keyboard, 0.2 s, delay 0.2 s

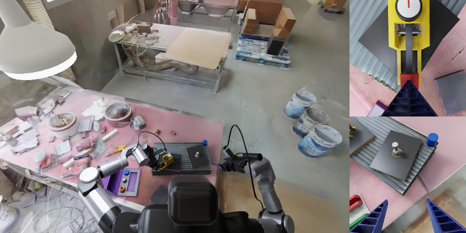R 328 984 476, -40 76 51, 79 0 61, 62. L -97 1077 496, 34 91 23, 56 0 -83, 0. Camera 1234, 1 75 66, 100 -2 0

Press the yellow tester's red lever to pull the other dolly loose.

L> d1 f5 w1
